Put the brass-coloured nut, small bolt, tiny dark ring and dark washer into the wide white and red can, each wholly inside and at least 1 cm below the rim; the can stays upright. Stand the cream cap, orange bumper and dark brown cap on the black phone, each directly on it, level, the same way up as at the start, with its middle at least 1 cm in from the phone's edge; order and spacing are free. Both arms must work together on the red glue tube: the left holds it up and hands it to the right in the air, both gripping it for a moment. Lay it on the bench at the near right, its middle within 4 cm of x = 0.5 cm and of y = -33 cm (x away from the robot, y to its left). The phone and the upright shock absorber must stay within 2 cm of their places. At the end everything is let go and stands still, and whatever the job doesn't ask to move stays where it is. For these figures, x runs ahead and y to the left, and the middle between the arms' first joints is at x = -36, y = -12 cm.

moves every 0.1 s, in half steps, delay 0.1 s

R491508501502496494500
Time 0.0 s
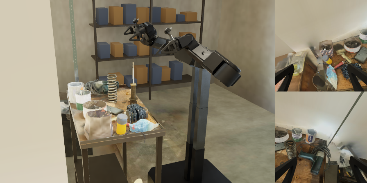C521 R478589772412538471459472587099e527600855 L526588628412537470481530593099e616600591

R483522500505492487500 L501496496
R464542511505492474500 L501496496
R453564513507488462500
R456592510509492457500 L503498497
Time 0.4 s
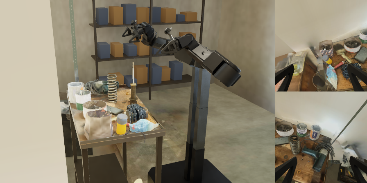C521 R475595770420549464447473580099e528601856 L526588628412537470481530593099e616600591

R465612503510496455500 L503498497
R491636488511498455489
R505642480512502460489
R523642466514498465473
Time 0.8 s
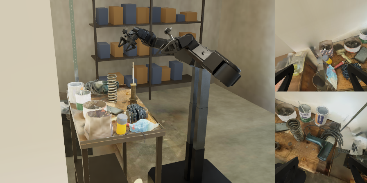C521 R469615770437570466441484579091e527602855 L526588628412537470481530593099e616600591

R533642461516496467479e445506468
R540642459516496465474e441508462
R539636463518498466485
R536630458516496465493
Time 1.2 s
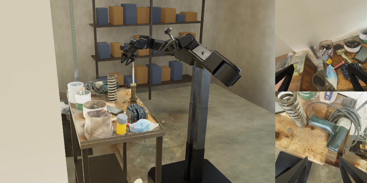C521 R473641764453585475441490580053e516604849 L526588628412537470481530593099e616600591

R539640463516496459500
R529638472518498462500
R517628476517500464500
R510610482512500472500e459528454
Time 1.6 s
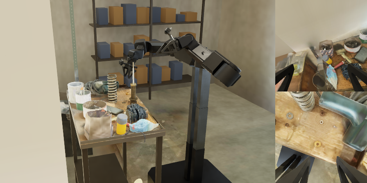C521 R478665757474595483437496578049e504611838 L526588628412537470481530593099e616600591

R505596487509500480500e469524462
R501568498508500488500
R501552496503500492500
R506534502
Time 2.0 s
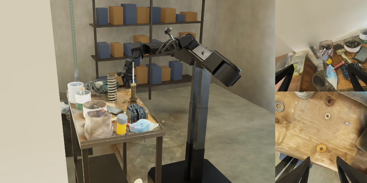C521 R478680754484598488437499578049e498616832 L526588628412537470481530593099e616600591

R508520503
R508512501
R508512501
R508512501
R508512501
R508510501
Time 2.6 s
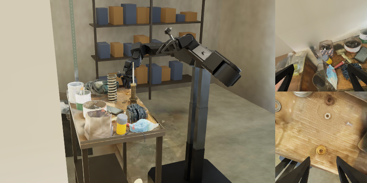C521 R477682754485598488437500578049e498617831 L526588628412537470481530593099e616600591

R506508500
R503504499
hold
hold
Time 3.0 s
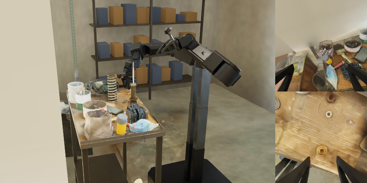C521 R478683754485598488437500578049e498617831 L526588627412537470481530593099e616600591

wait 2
R505508504
R509514505
R509526505
R504532501
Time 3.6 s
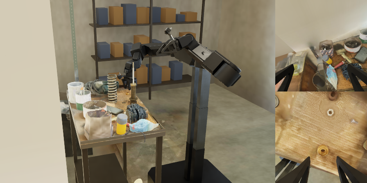C521 R479685754486598488437500578049e498618831 L526588627412537470481530593099e616600591

R498538499
R492540497
R494532498
R493524502
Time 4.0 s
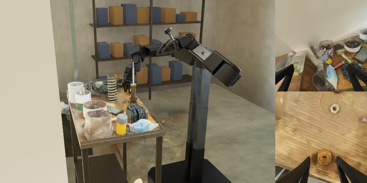C521 R479692753487598488437501577049e498622830 L526588627412537470481530593099e616600591

R496516501
R497512501
R500508500
R498504499
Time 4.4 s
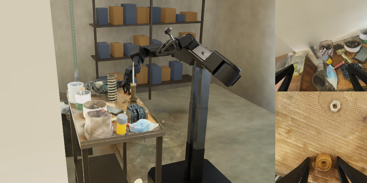C521 R479696754487598488437501578049e497623829 L526588627412537470481530593099e616600591

R500506500501498503465
R500506500501500503465
R502504501500500500479
R503504503500500500489
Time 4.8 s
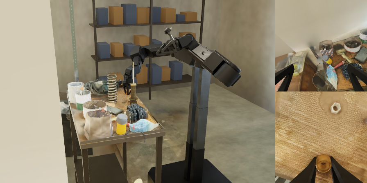C521 R479696753485598488437500578025e497624829 L526588627412537470481530593099e616600591

R501504503502500501489
R501504503502500501489
R501486503
R503468503
R501428492496500499490
R496392475490498503490
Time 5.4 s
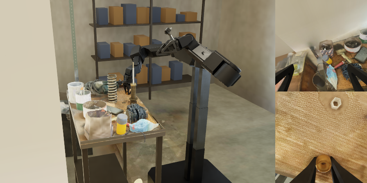C521 R481695754489599490437501578025e497623829 L526588627412537470481530593099e616600591

R486362455481498506490
R492354438476496502490
R490362420473496503490
R491368404472494501490
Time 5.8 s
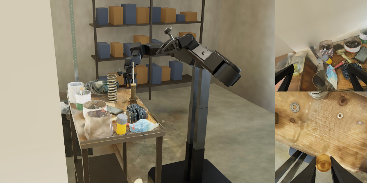C521 R482674746494598481438511577025e496616828 L526588627412537470481530593099e616600591

R487380392475492500490
R473388391477496500490e459456430
R453410386484498498490e455450412
R435422384490500503490
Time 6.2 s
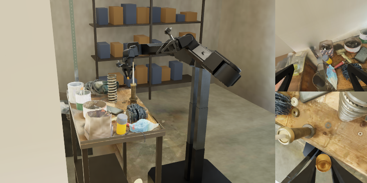C521 R481654725502594465435527571025e488611816 L526588627412537470481530593099e616600591

R429462382498500499490
R424486384504500499490
R416518396514506507490e476456371
R416536401519508513490e484454365
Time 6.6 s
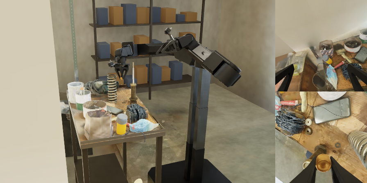C521 R470650701504594466433528569025e481607793 L526588627412537470481530593099e616600591

R430560420524508517490
R439582428522512521490
R457602449520510516490
R471622462518508510490
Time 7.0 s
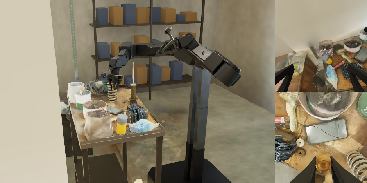C521 R459662686493598479434511574025e479604769 L526588627412537470481530593099e616600591

R482616485513506507490
R487594495507506505490
R487556500503504503490
R490534499
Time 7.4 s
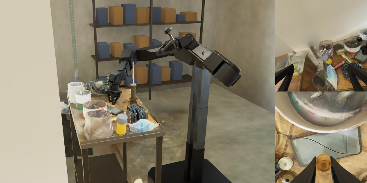C521 R456687680488599488436501577025e481616756 L526588627412537470481530593099e616600591

R492518497
R496514499
R496512499
R496512499
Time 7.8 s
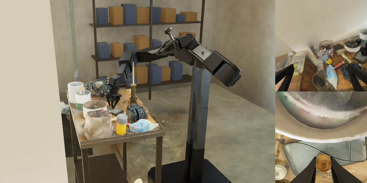C521 R455692680487599489437501578025e481619755 L526588627412537470481530593099e616600591

R496504499
hold
hold
hold
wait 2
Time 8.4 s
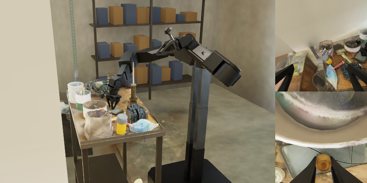C521 R455693680487599489437501578025e482620754 L526588627412537470481530593099e616600591

hold
R501498498499500502516
R501500498499500502516
R503500499500498500512
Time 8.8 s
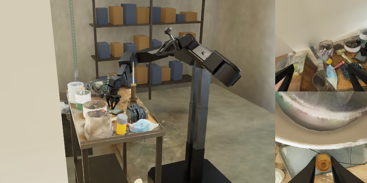C521 R454693680486598489437500578033e482620754 L526588627412537470481530593099e616600591

hold
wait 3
R500492500
R500486500
R500476500
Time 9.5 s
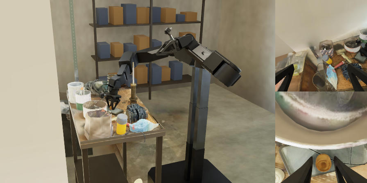C521 R454693680486598489437500578040e482620754 L526588627412537470481530593099e616600591

R499466497
R494450498
R488432498
R487398506495502502500
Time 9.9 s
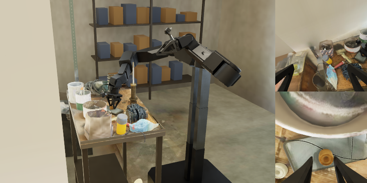C521 R456691680487599490436500577040e481619754 L526588627412537470481530593099e616600591

R488376517494506500500
R486356527491508501500
R493350532489506502500
R506358544487506502500
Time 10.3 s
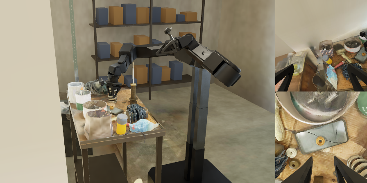C521 R456673684489599490440501580040e480607760 L526588627412537470481530593099e616600591

R510364555489506500500
R525378568490504503500e511414589
R533384575489506507500e517414595
R543408596492504510500
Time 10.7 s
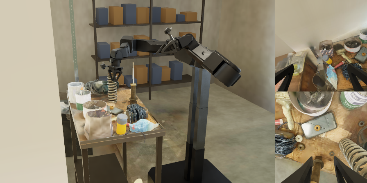C521 R460647696489598483446509584040e481593777 L526588627412537470481530593099e616600591

R554438606495504509500
R558482612498502506500
R551500607499500508500
R532532602502504505500e529504593
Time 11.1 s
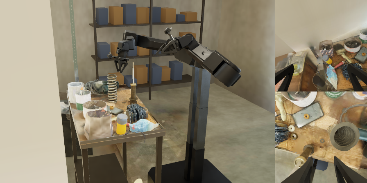C521 R467640715484597483450507586040e484586795 L526588627412537470481530593099e616600591

R515560596506506502500e525516581
R495586587509508499500
R482602576508508496500
R479620565510510491500
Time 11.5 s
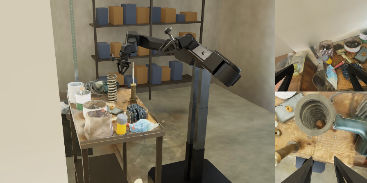C521 R468652734480597485453504588040e488591811 L526588627412537470481530593099e616600591

R470616555509512493500
R466598537506510496500
R469588529505510498500
R476564519503506499500
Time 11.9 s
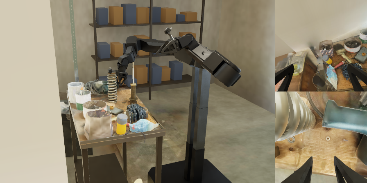C521 R464674741483598491456501590040e487602814 L526588627412537470481530593099e616600591

R486546510
R487530506
R489528502
R493518502
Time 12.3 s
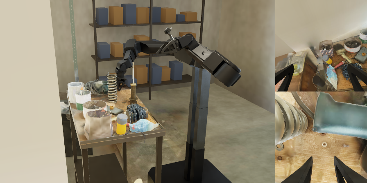C521 R461683743483598492458501591040e487608814 L526588627412537470481530593099e616600591

R497508501
R496500501
R496498501
R496498501
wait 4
R492516497
R486534497
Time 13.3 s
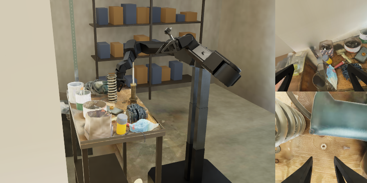C521 R461685743483598492458500591040e487609813 L526588627412537470481530593099e616600591

R491548501
R497550501
R499538502
R502532501
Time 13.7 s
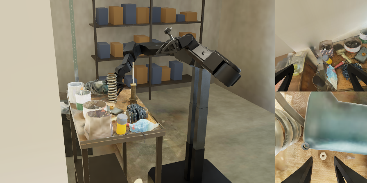C521 R458691743483598491458501591040e486613811 L526588627412537470481530593099e616600591

R504524501
R506520502
R506512502
R504508501
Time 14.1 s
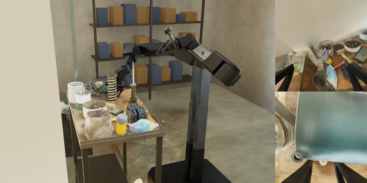C521 R458695743483598492459500591040e486615811 L526588627412537470481530593099e616600591

R504506501501500498460
R504506501501500498460
R504506499501500498476
R504506499501500498487
